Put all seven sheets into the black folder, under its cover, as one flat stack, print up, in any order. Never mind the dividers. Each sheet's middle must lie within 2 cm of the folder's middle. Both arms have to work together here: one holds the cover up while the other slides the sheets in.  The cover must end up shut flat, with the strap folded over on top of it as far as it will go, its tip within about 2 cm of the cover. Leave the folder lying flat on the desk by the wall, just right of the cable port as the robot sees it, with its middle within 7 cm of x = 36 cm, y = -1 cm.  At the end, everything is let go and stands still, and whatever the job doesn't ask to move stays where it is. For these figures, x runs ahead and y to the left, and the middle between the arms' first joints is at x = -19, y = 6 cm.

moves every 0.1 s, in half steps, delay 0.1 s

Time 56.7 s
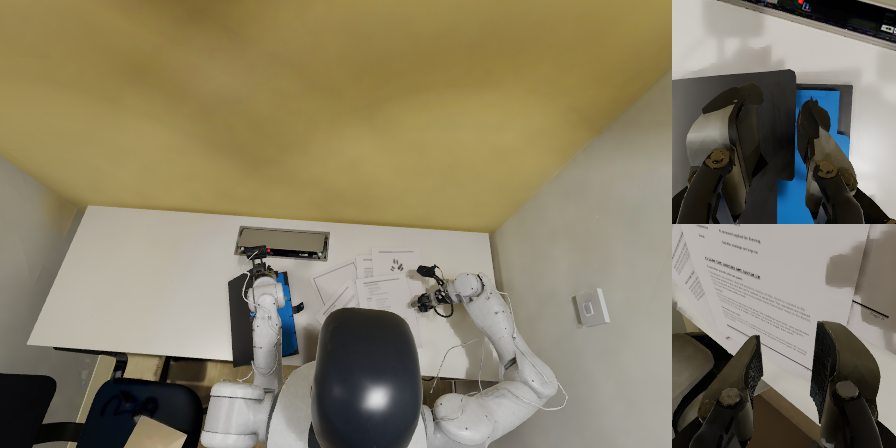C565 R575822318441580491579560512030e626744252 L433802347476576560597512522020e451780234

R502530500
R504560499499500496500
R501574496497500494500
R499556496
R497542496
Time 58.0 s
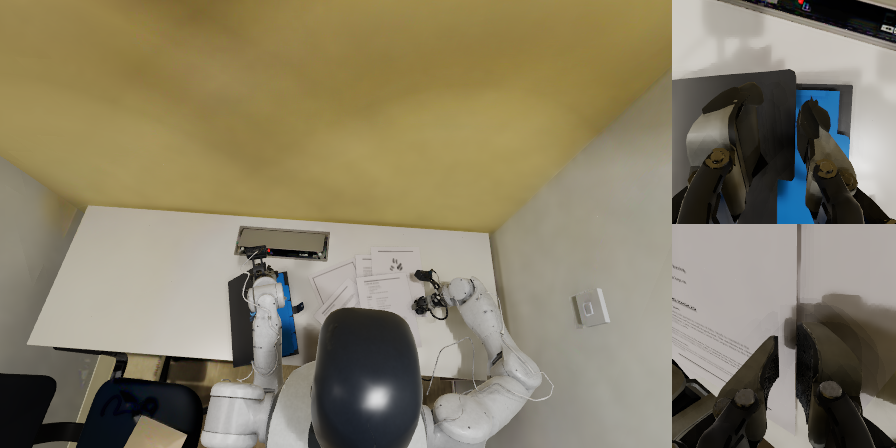C565 R577838319443582492581558512009e621750255 L433802347476576560597512522020e451780234

R493508493
R493508491
R493508491
R493496493
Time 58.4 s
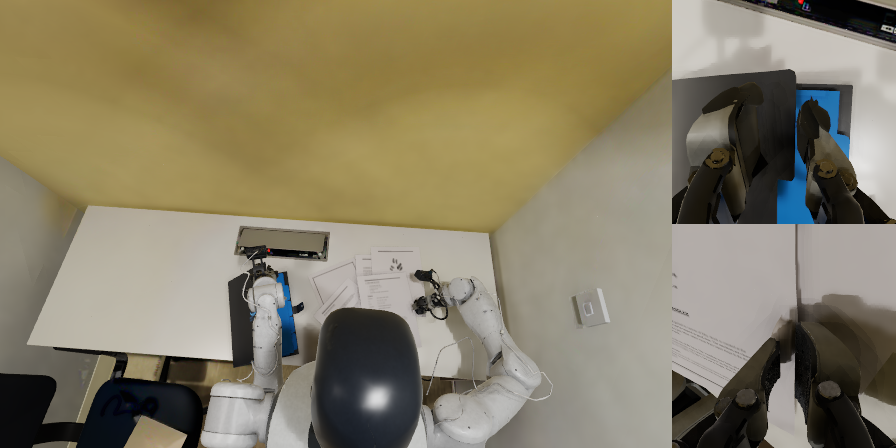C565 R577838319443582492581558511008e621750255 L433802347476576560597512522020e451780234

R493484493
R495444493
R500408498
R501390506
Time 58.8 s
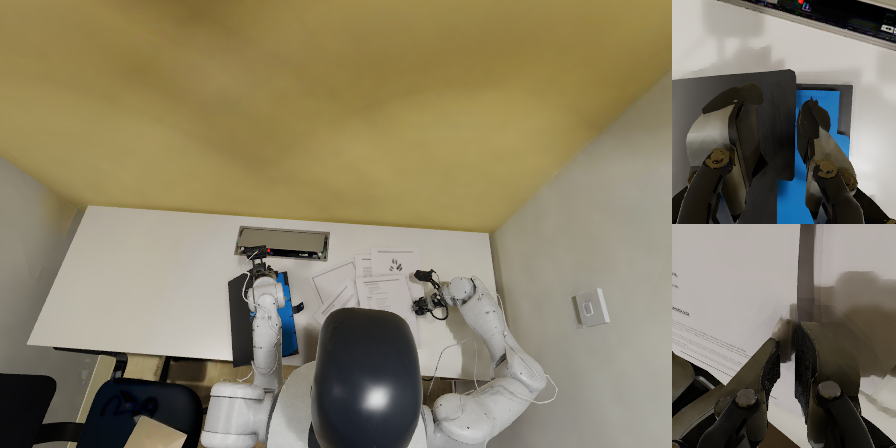C565 R576832317443582490581558510008e623747253 L433802347476576560597512522020e451780234

R499392504
R498394502
R498392502
R501434504
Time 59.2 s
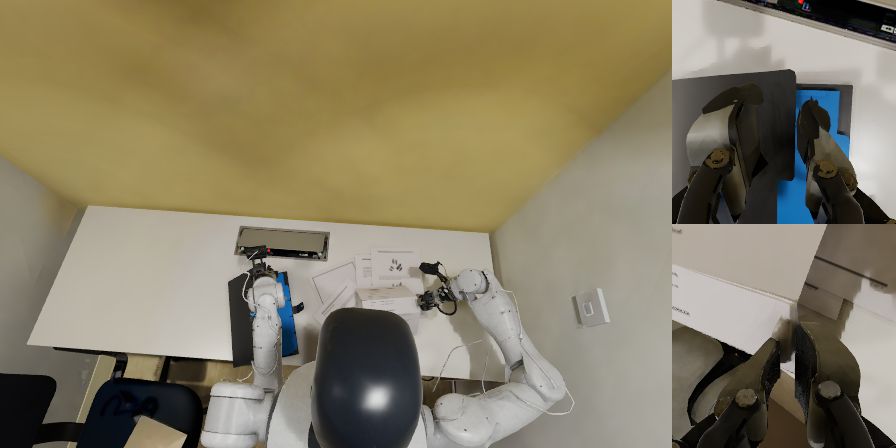C565 R576810317443582490581558511008e629740250 L433802347476576560597512522020e451780234

R501478504
hold
hold
hold
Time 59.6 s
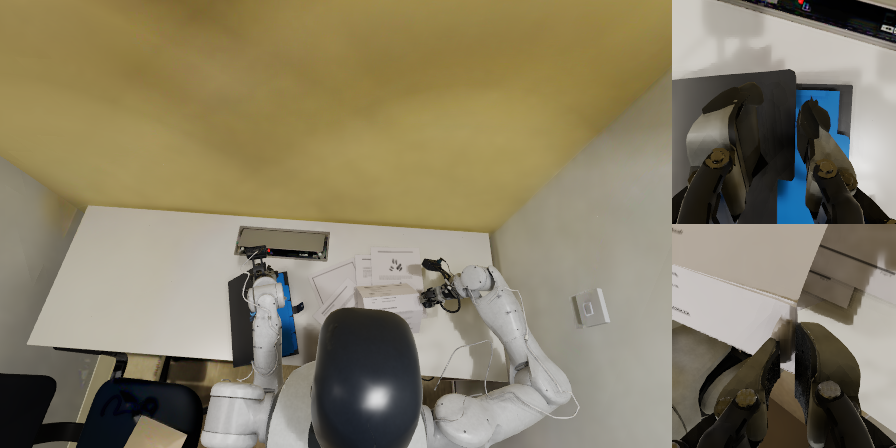C565 R576804318443582491581558511008e630738250 L433802347476576560597512522020e451780234

R468502503
R438502508
R421502511500496502500
R451500508
R451500510
